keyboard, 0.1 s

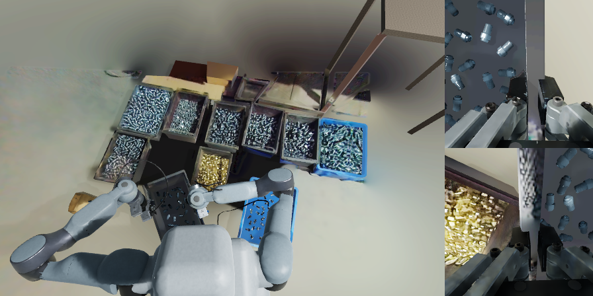R -148 1265 249, -21 96 19, -91 -12 -39, 8. L -344 1264 166, 21 96 -19, -91 11 -40, 9. Camera 1516, 1 92 40, 100 -1 0

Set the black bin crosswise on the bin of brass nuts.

R> d5 r2 w11 q2 x8 L> d8 r2 w5 q2 x9
